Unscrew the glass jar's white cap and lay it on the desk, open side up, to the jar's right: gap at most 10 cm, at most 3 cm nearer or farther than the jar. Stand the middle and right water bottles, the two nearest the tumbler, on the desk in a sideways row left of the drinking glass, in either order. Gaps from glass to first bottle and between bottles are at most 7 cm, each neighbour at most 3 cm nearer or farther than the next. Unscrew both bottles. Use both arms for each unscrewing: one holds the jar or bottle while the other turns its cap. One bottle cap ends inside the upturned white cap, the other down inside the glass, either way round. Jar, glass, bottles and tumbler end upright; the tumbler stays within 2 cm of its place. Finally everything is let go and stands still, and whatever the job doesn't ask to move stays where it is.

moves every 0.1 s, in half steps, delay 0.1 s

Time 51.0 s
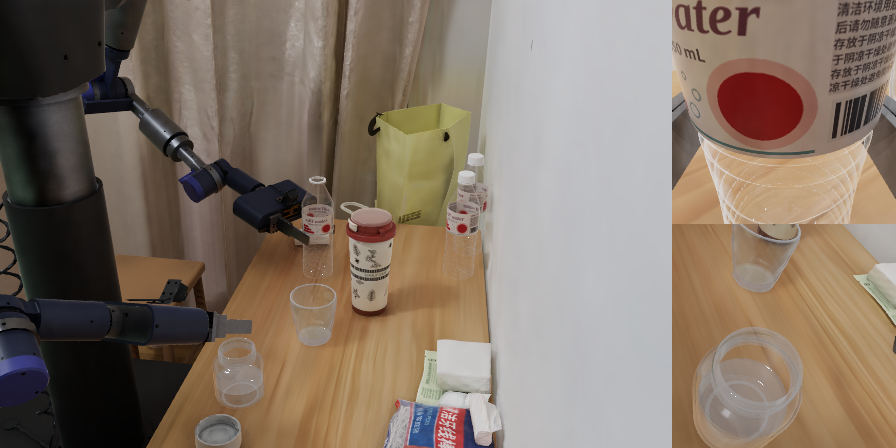C526 R462637447566544561575467443090e346595341 L494650538569514429428500431060e371606638

R498460561502524478500
R498468549504520482500e415506638
R498474538503514486500
R500488520501508494500
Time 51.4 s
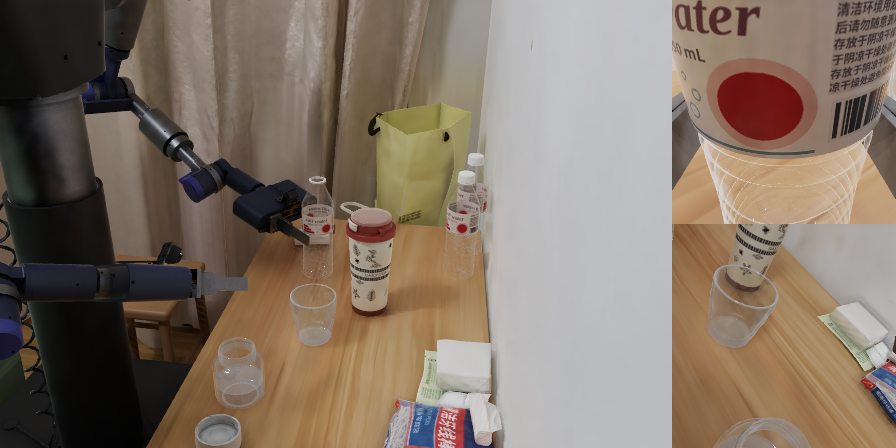C526 R462629458580532551560457432090e327599369 L494650538569514429428500431060e371606638

R499498506
hold
hold
hold
L500500500500500500531
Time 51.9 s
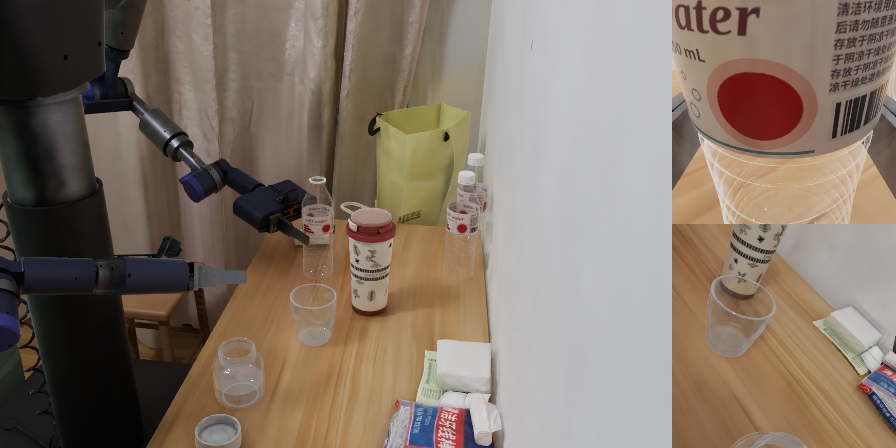C526 R462628460582530549558457431090e324599375 L494650538569514429428500431060e371606638

L500500500500500500531
L500500500500500500515
hold
hold
